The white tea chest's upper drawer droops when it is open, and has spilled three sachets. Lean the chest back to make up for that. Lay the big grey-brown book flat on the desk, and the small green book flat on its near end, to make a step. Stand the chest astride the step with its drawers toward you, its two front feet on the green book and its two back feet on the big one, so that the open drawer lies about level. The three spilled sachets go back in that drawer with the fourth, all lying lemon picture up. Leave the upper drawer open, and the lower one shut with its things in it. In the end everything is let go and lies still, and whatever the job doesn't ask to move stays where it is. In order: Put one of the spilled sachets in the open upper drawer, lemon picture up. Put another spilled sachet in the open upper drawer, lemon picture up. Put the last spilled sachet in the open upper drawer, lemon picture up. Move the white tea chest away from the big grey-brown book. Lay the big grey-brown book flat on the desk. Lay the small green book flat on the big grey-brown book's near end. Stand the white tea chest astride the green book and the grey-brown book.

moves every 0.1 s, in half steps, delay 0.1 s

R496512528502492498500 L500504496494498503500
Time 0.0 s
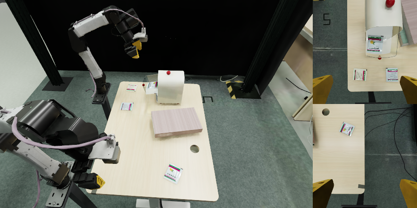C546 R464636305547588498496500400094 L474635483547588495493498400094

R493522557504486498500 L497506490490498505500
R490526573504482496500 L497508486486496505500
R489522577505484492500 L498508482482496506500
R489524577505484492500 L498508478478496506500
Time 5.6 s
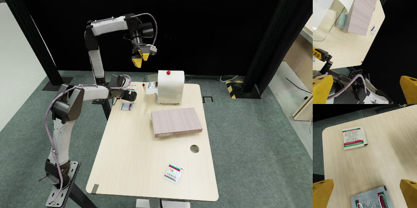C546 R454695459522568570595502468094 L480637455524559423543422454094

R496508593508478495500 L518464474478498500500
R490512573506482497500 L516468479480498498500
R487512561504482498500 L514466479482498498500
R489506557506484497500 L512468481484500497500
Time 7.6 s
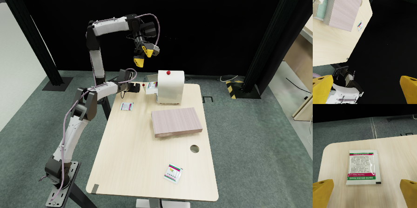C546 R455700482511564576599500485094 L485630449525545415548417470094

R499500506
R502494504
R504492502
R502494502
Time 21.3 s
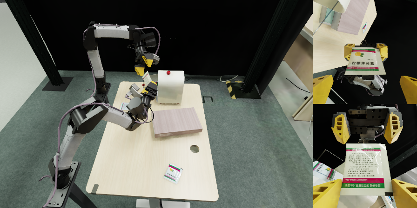C546 R492651433519476595546417470068 L485646449526545415545416470094

L498512474504494500500
L494508478504492504500
L497508484504492506500
L501510488504492506500
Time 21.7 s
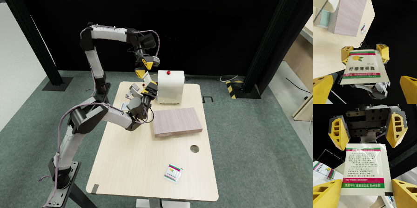C546 R492651433519476595546417469068 L485647444528545415542415469094

L501512490504492504500
L501510490504492504500
L499508490504492504500
L500504496504492504500
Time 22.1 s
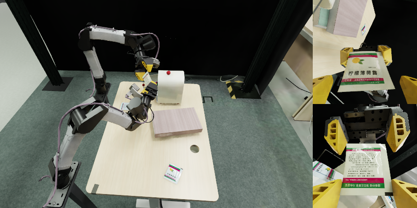C546 R492651433519476595546417469068 L485649442529545415542415469094

L500502502504494504500
L502502504504494502500
L502500504504496502500
L502500504504496502500
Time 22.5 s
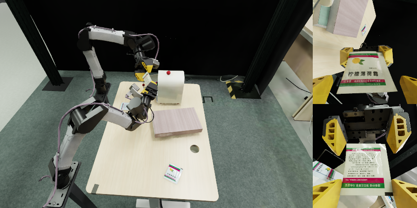C546 R492651433519476595546417469068 L485649441529546416544415469094

hold
hold
hold
L500496500
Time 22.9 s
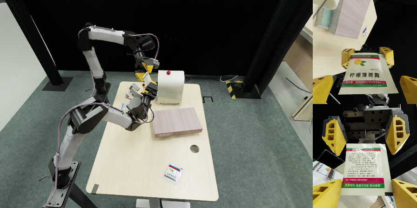C546 R492651433519476595546417469068 L485649442530547417545416468094

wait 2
L500496500
L502496500
L502496500
L502496500
L502496500
L502496500
hold
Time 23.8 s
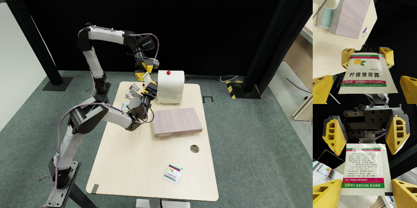C546 R492651433519476595546417470068 L485649442530547417545416468094

L500498500500500498495
L500500500500500500495
L500500500500500500494
L500500500500500500494
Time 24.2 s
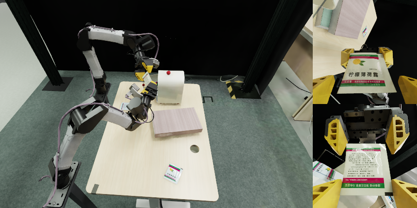C546 R492651433519476595546417470068 L485649442530547417544416468088

L500500500500500500494
L500500500500500500494
L500500500500500500494
L500500500500500500494
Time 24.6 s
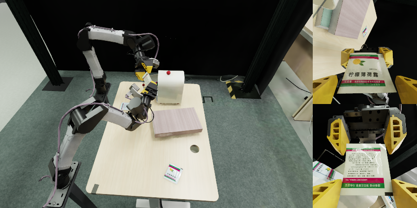C546 R492651433519476595546417470068 L485649442530547417544416468079

L500500500500500500494
L500500500500500500494
L500500500500500500494
L500500500500500500494
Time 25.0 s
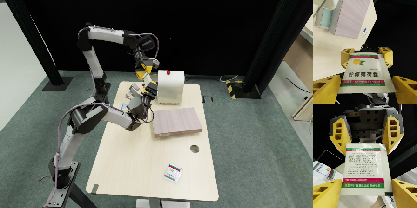C546 R492651433519476595546417470068 L485649442530547417544416468070

L500500500500500500494
L500500500500500500494
L500500500500500500495
L500500500500500500495
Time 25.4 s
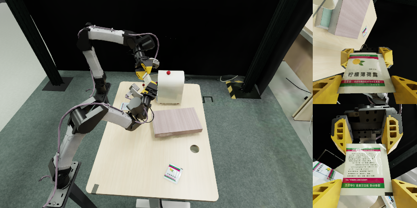C546 R492651433519476595546417470068 L485649442530547417544416468068

L500500500500500500507
hold
hold
hold
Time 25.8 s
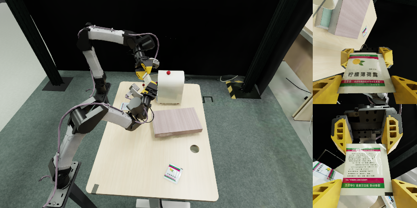C546 R492651433519476595546417470068 L485649442530547417544416468068

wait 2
R500502500500502500526
R500500500500502500526
R500502500498502500513
hold
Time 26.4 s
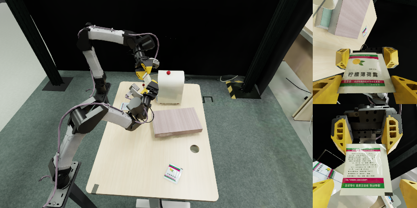C546 R492651433518476595546417470093 L485649442530547417544416468068

hold
hold
R496506480
R490512459
R487512437
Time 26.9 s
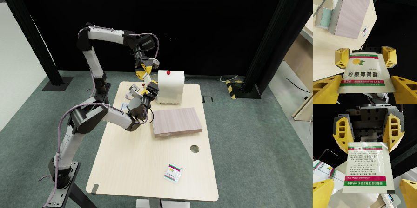C546 R492655431520478595547417471093 L485649442530547417544416468068

R484498425
R482480449504494496500 L486488519506500496500
R482474475504492496500 L471476539511500493500
R481472494504492498500 L460464548524502478500
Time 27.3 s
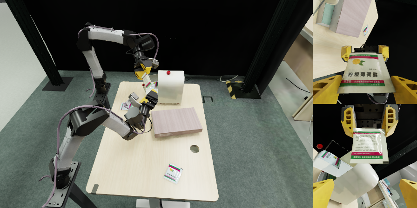C546 R492658422522478595546417470093 L482648443527549418548419467068

R482474498504492498500 L458460552537504465500
R484472497504494498500 L458468548545506460500
R484472497504494496500 L462478547549506462500
R488476497504494498500 L472490549551504464500
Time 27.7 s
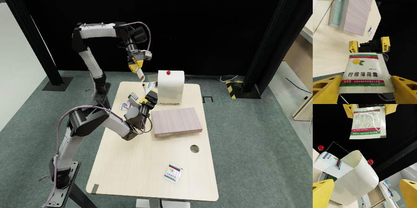C546 R491656422521477595546416470093 L473641449534558426533419451068

R492486499 L476498550551502467500
R496498500 L484504550552502469500
L488508547552502471500
L494514545552502471500
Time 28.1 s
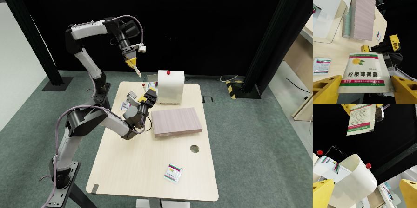C546 R489654422519476595546417470093 L469639454544567440518428433068

L498518542552502471500
L503528538552502473500
L507542538550502478500
L513552537551500482500
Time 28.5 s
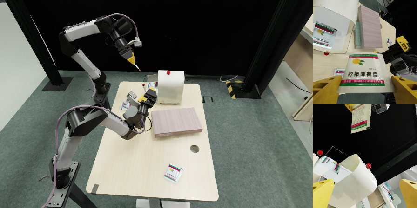C546 R489654422519476595546417470093 L469638459556570456504444417068

L519554536551498482500
L525558534553498481500
L531562535553498481500
L535568535551496484500
